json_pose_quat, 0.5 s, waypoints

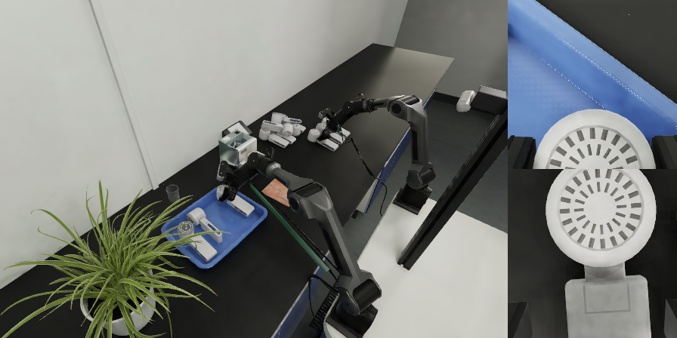R 470 -422 57, 50 1 -87, 0 -100 -1, 56. L 586 197 62, 56 31 -77, 57 -82 9, 55. Camera 0 741 842, 48 -60 -64, -78 -62 0
{"right": {"position": [0.470, -0.422, 0.057], "rotation": [0.003, -0.967, 0.000, -0.256], "gripper": 0.056}, "left": {"position": [0.586, 0.197, 0.062], "rotation": [0.062, -0.892, -0.295, -0.336], "gripper": 0.055}}

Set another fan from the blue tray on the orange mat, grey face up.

{"right": {"position": [0.452, -0.413, 0.112], "rotation": [0.001, -0.968, 0.000, -0.253], "gripper": 0.057}, "left": {"position": [0.585, 0.197, 0.099], "rotation": [0.065, -0.890, -0.296, -0.341], "gripper": 0.014}}
